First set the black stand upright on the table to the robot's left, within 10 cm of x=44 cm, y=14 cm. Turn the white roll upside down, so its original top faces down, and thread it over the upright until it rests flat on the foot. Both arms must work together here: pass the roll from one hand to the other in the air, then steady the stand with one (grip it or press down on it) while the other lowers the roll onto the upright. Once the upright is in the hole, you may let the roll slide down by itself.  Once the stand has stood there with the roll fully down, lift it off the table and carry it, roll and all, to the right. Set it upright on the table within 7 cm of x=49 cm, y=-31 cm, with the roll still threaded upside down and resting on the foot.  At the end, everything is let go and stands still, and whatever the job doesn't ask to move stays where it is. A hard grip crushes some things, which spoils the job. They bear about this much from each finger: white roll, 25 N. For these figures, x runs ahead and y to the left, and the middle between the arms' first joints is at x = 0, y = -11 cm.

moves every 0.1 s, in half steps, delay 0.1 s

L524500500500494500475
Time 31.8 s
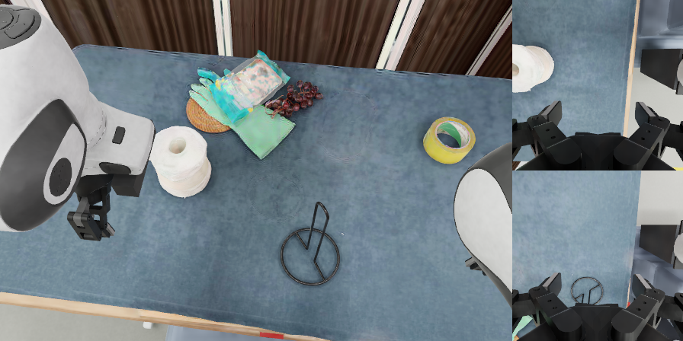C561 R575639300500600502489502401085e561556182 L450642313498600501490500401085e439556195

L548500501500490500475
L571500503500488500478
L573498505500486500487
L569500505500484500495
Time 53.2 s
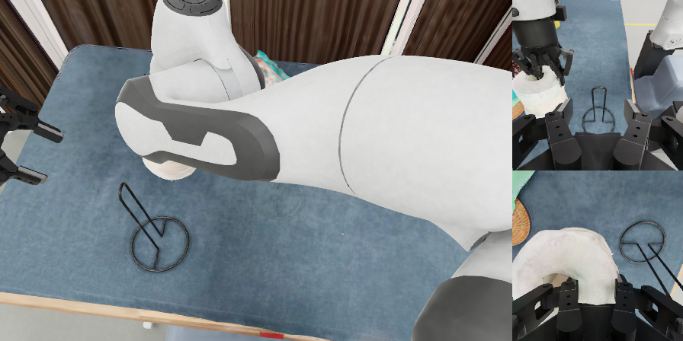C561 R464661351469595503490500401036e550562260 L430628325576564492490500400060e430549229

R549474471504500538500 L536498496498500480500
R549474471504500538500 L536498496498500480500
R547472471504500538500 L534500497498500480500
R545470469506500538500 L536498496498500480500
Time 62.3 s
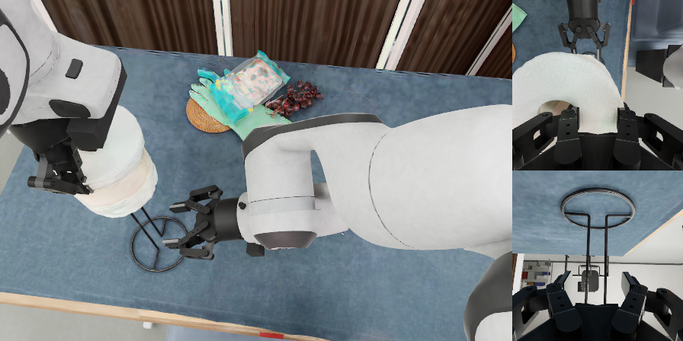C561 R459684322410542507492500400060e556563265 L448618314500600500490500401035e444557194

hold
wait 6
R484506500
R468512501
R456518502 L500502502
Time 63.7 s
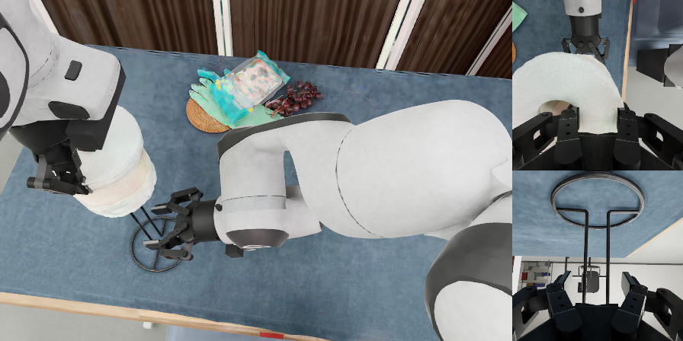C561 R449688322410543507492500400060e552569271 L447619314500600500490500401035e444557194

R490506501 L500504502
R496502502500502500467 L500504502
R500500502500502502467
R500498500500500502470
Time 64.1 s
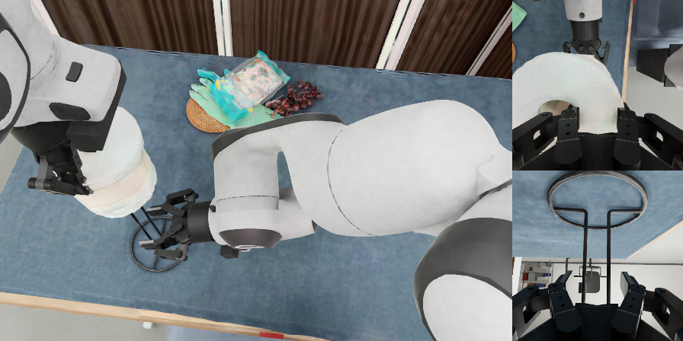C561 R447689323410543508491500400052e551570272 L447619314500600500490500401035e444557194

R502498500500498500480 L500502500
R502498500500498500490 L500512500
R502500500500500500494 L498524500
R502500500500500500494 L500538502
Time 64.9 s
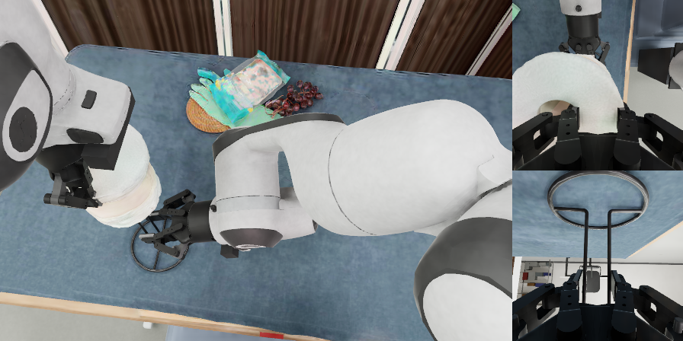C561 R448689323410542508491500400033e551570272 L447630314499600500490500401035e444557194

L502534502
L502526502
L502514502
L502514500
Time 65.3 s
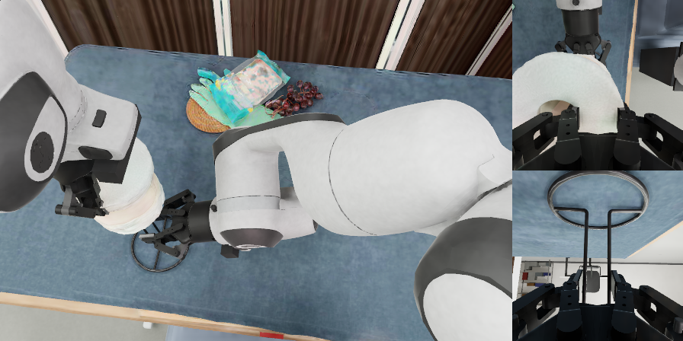C561 R448689323410542508492500400033e552570272 L447637314499600500490500401035e444556195

L502514500
L502518500
L502516502
L502514500
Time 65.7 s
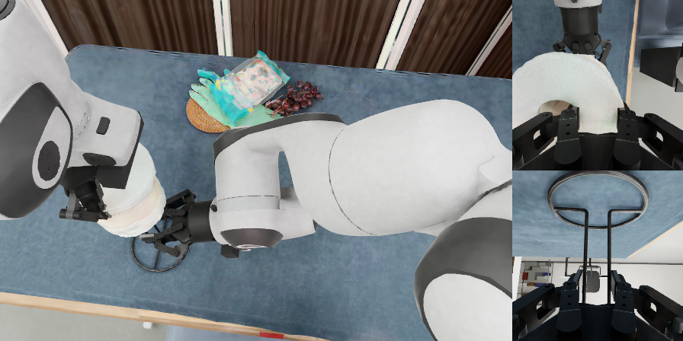C561 R448689323410542508492500400033e552570272 L447640314499600500490500401035e444556195

L502514500
L502510500
L502504502
hold
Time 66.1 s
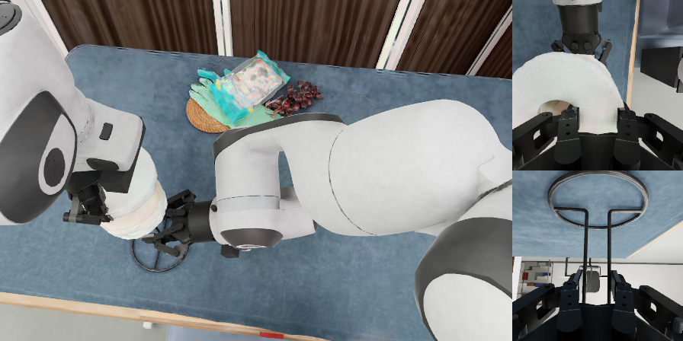C561 R448689323410542508492500400033e552570272 L447642314499600500490500401035e444556196

hold
hold
R500498500500500500527
R500498500500500500527
R500498500500500500526
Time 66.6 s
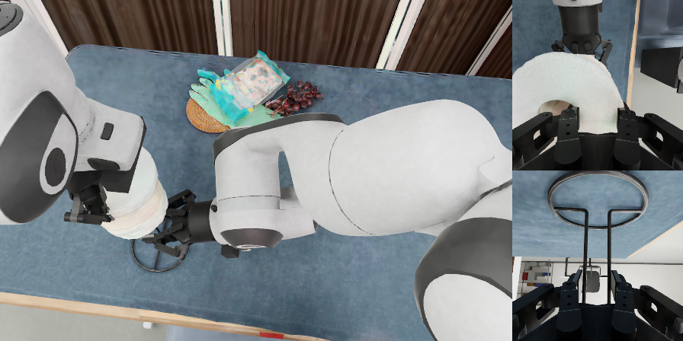C561 R448689323410542507492500400039e552570272 L447642314500600500490500401035e444556196

R500500500500500500517
R522500498500500500508
R544500496
R566498496
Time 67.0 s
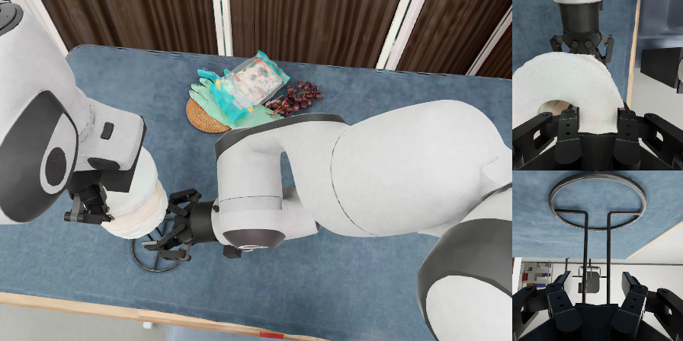C561 R452690322410543508491500400060e553569271 L447642314500600500490500401035e444556196

R570496493
R560498492
R554478493
R550460495
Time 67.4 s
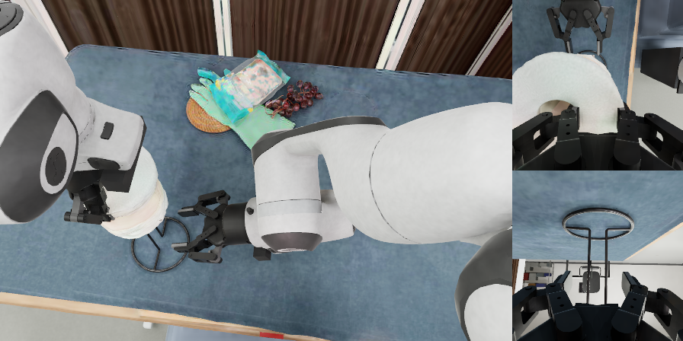C561 R464689321410542508491500400060e557565266 L447642314500600500490500401035e444556196

R540458496
R516452496 L500500500500500500524
R498442496 L500500500500500500524
R494434501 L500498500500500500521
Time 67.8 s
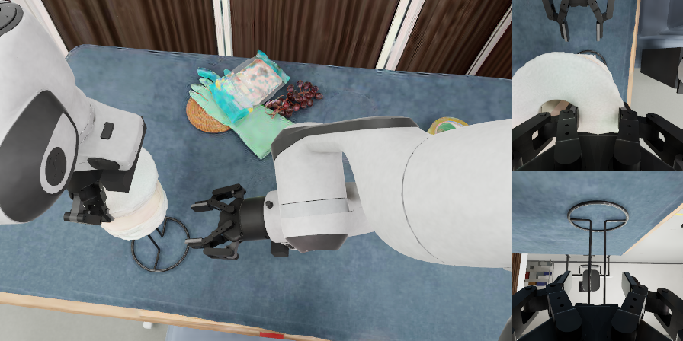C561 R470680321410542508491500400060e559558257 L447642314500600500490500401042e444556196

R498432498 L500500498500500500514
R498436498 L500500498500500500505
R498440500
R498466498
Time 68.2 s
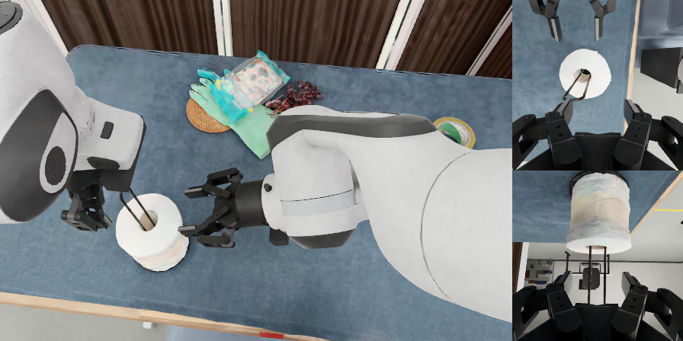C561 R469665321410542508491500400060e557553245 L447642314500600500490500401060e444556196

R500496498
R502508500 L500480500
L500462500
R498498502 L500448498
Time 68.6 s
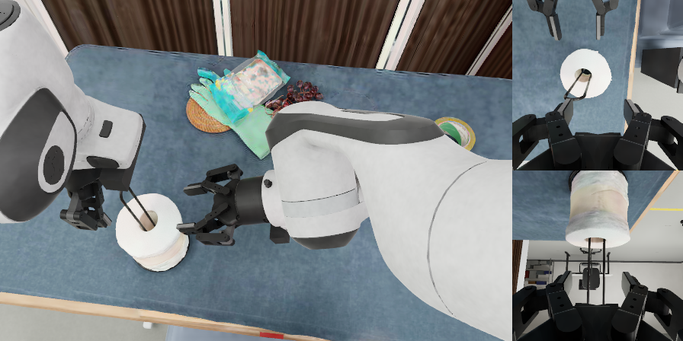C561 R470663321410543507492499400060e557552242 L447639314500600501490501401060e444556195

L498454498
L498464500
L498470500
L498476498
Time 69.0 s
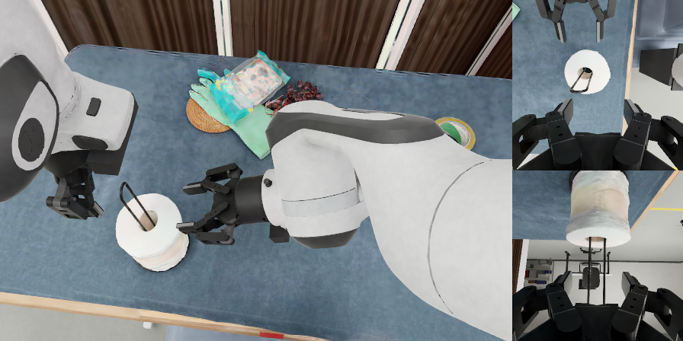C561 R469663321410542507492500400060e557552242 L447631314500600501490501401060e444557194

L498480498
L498484500
L498484500
L498484500
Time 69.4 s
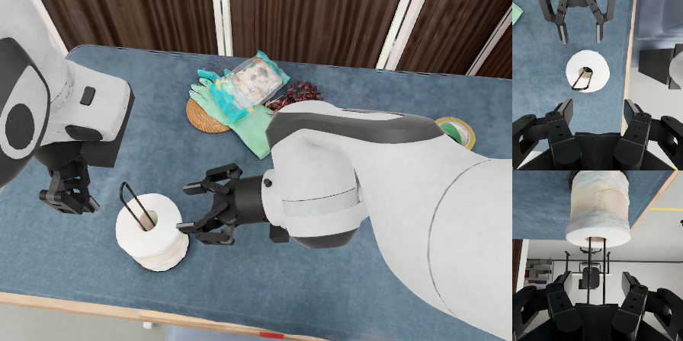C561 R469663321410542507492500400060e557552242 L448627314500600501490501401060e444557194

L498484500
L498488500
L498494498
hold
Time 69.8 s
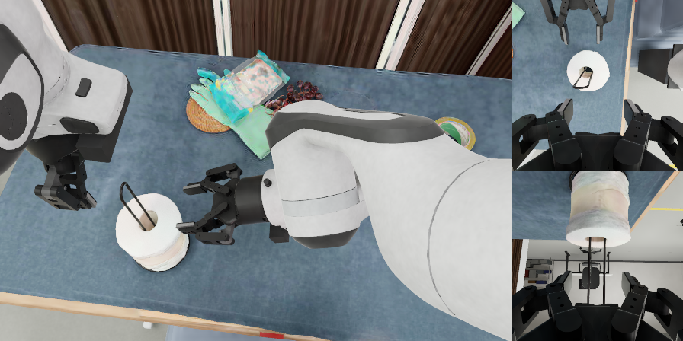C561 R469663321410542507492500400060e557552242 L448624314500600501490501401060e444557194

hold
hold
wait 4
R480500502
R460500502500502500500
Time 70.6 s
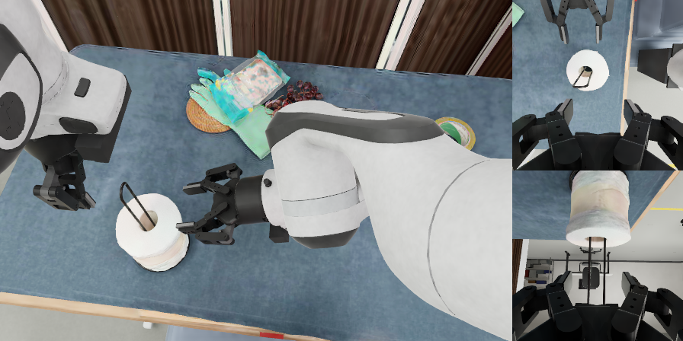C561 R469663321410542507492500400060e556552242 L447624314500600500490500401060e444557193

R438500504
R436500506500504500500
R439500510
R445502509
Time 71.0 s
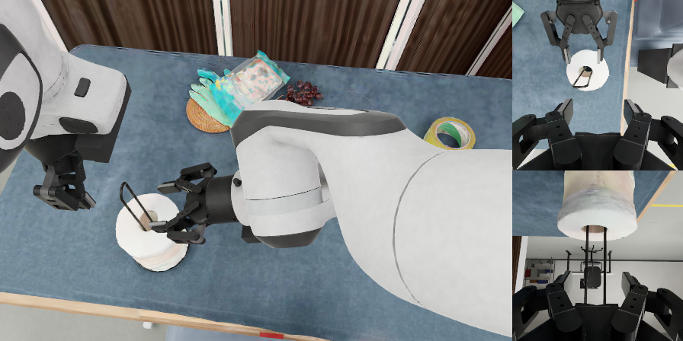C561 R457663322410542509490499400060e555554246 L447624314500600500490500401060e444557193

R454502506
R465500508
R480500504
R488500503
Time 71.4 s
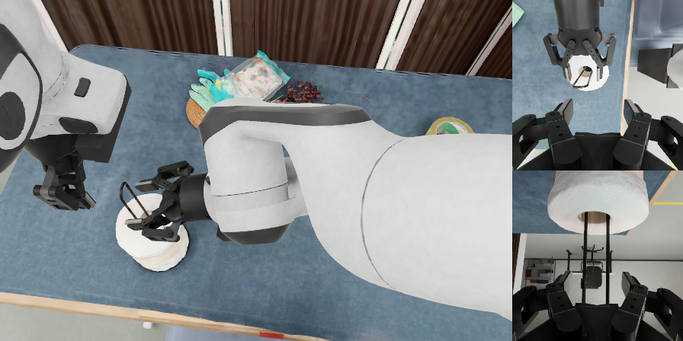C561 R448663323410542509490499401060e553556251 L447624314500600500490500401060e444557193

R496500502502500498460
R500500502502500500460
R500500500500500500460
R502500500500500500460
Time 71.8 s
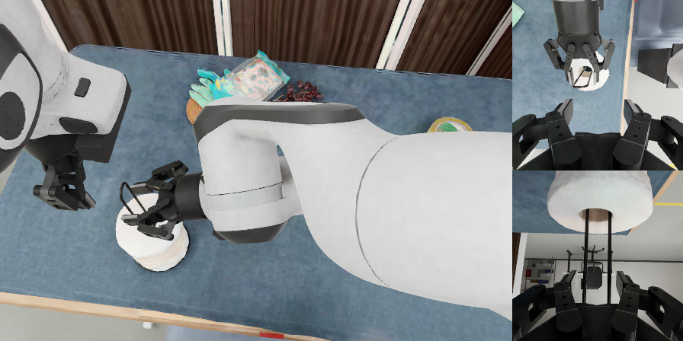C561 R447663323410542509490500401038e552557252 L447624314500600500490500401060e444557193

R502500500500500500462
R502498500500500500468
R504474502500500500468
R506448501500500500468
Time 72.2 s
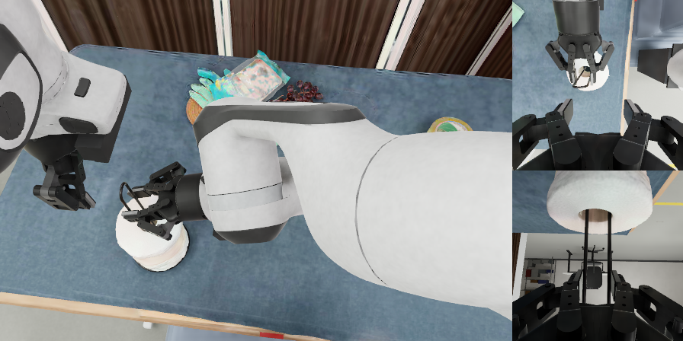C561 R447663323410542509490500401032e552556251 L447624314500600500490500401060e444557193

R541430506
R575436507
R592470511
R577490510
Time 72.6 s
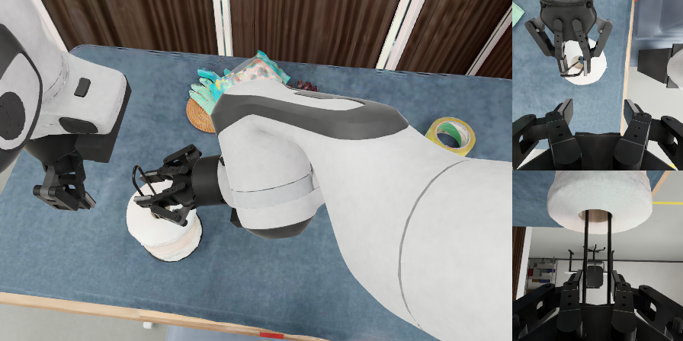C561 R457651325410542510489501401032e554552240 L447624314500600500490500401060e444557193

R563500506
R541494504
R547490505
R553494507
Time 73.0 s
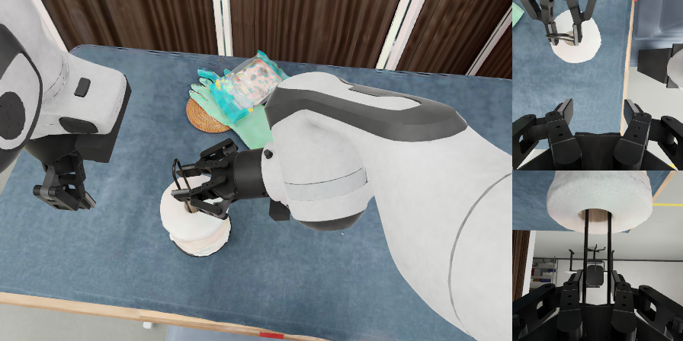C561 R470651327410542510489500401032e557550235 L447624314500600500490500401060e444557193

R573496511
R549494507
R540496502
R551494505
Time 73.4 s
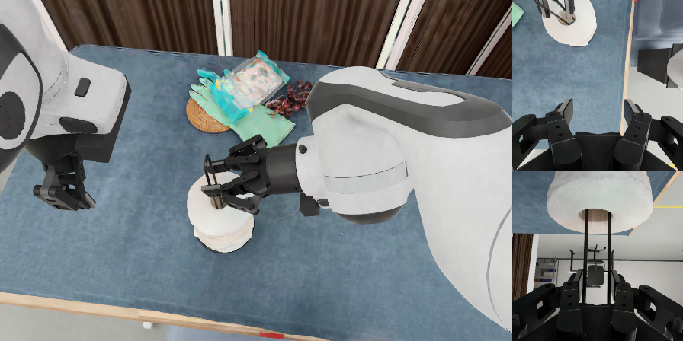C561 R481651329410542510489500401032e558550234 L447624314500600500490500401060e444557193

R575494511
R549494507
R539496504
R549496505
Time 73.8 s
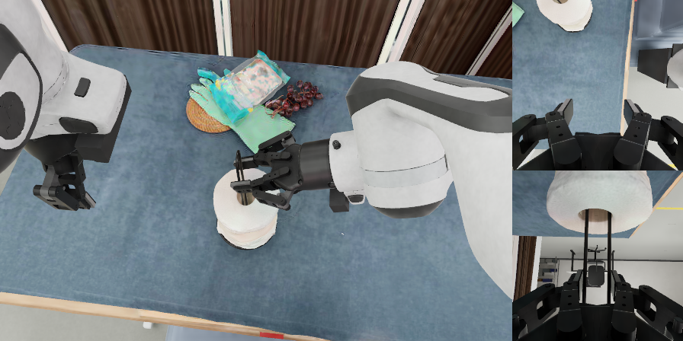C561 R493651331410542510489500401032e560550233 L447624314500600500490500401060e444557193

R576494513
R551494507
R539496504
R547496507
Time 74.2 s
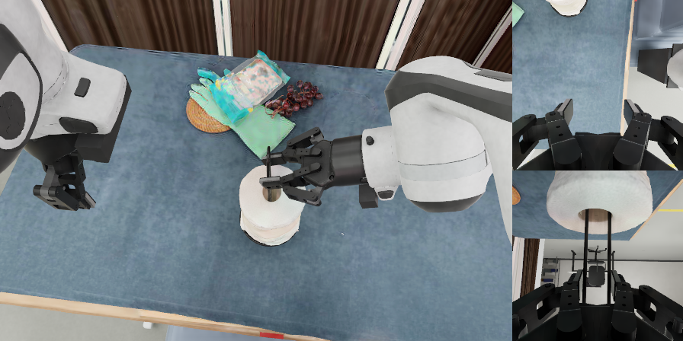C561 R505651332410542510489500401032e563550234 L447624314500600500490500401060e444557193

R576496513
R551494509
R539496506
R547496507
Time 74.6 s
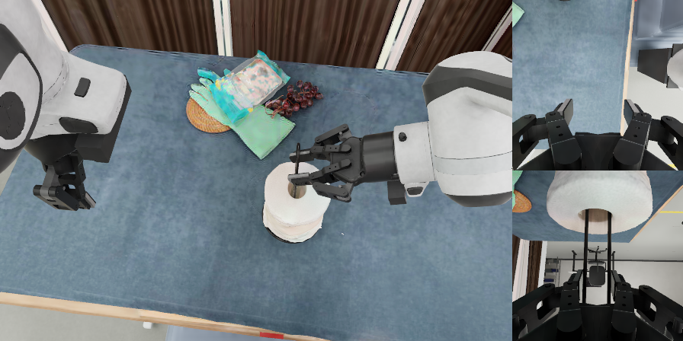C561 R517651334410542510490500401032e566550235 L447624314500600500490500401060e444557193

R576496513
R551496509
R539496508
R547496509
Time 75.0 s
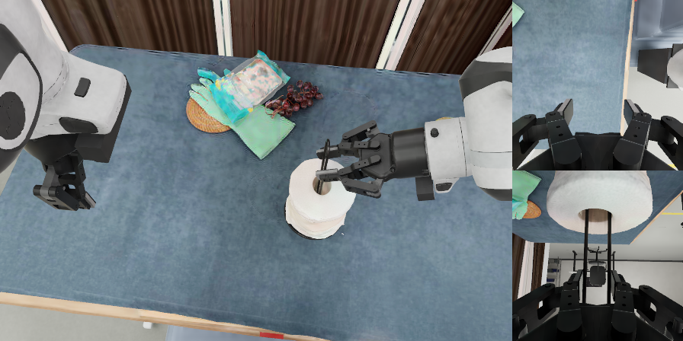C561 R528651336410542510489500401032e569550238 L447624314500600500490500401060e444557193

R576496513
R553496507
R539498506
R547496509
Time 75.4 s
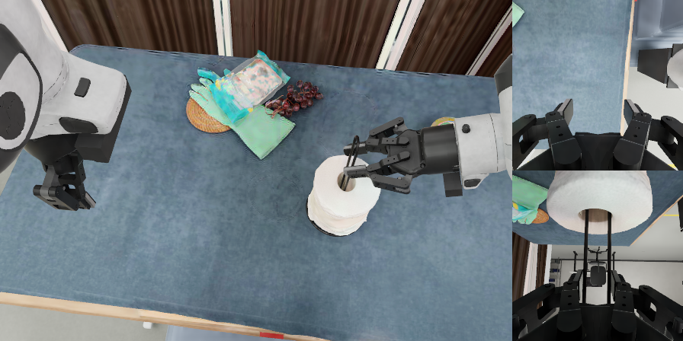C561 R540651338410542510490500401032e573552241 L447624314500600500490500401060e444557193

R576496515
R553496507
R537504506
R533510507
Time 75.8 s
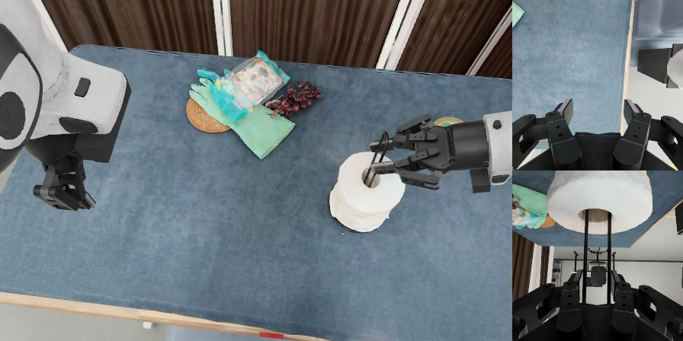C561 R551651340410542510489500401032e577553244 L447624314500600500490500401060e444557193

R551512511
R545508506
R526504503
R510508503
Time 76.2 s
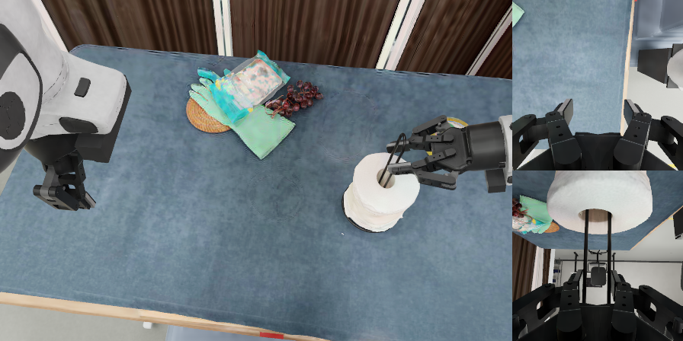C561 R560654341410542510489500401032e580555247 L447624314500600500490500401060e444557193

R506512501
R504514502
R506512501
R504510502
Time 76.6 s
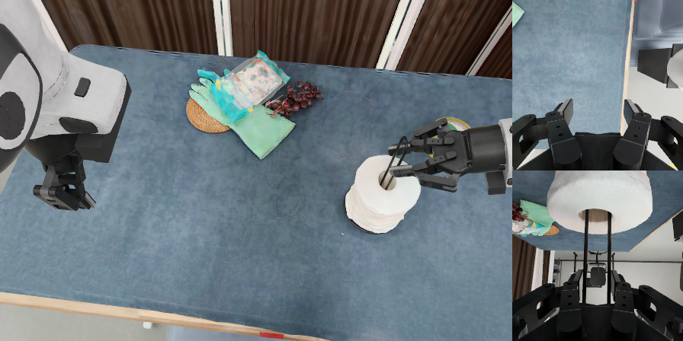C561 R561657341410542510490500401032e581556249 L447624314500600500490500401060e444557193

R504512502
R504510502
R504504502
hold
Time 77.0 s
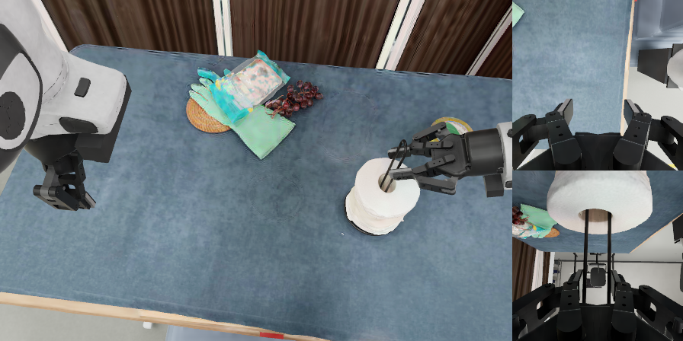C561 R562660341410542510490500401032e582557251 L447624314500600500490500401060e444557193

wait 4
R500508500
R500518500
R500524500
R500522502
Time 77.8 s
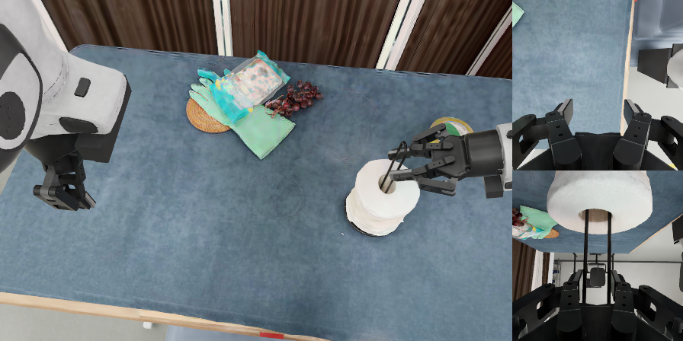C561 R562661341410542509490500401032e583557252 L447624314500600500490500401060e444557193

R498510502
R498506502
R498504502500500500540
R500504502500500500540
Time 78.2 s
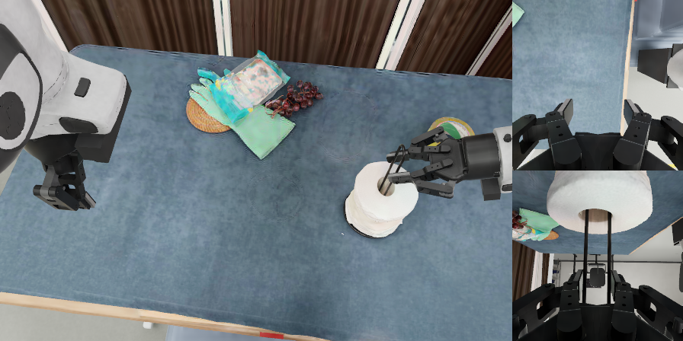C561 R562663341410542509490500401032e583558253 L447624314500600500490500401060e444557193

R500504502500500500540
R500504502500500500540
R520486498500500500535
R540470496500500500526
